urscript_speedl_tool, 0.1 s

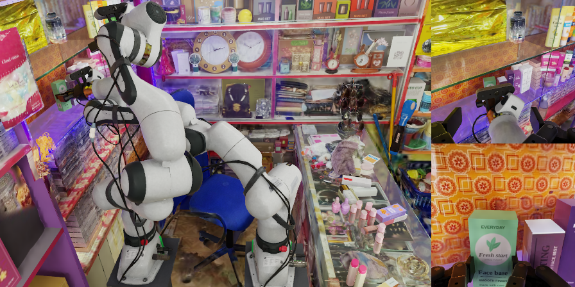R -696 544 1363, -90 21 38, 39 0 92, 46. L -422 309 1210, -71 40 58, 64 0 77, 89. Camera 1111, -2 52 86, 100 5 0

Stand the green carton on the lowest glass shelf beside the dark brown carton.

speedl(in_tool([0.000, 0.000, 0.000, 0.00, 0.00, 0.00]), a=5) # right
rq_move(240) # right
speedl(in_tool([0.000, 0.000, 0.000, 0.00, 0.00, 0.00]), a=5) # left
rq_move(0) # left
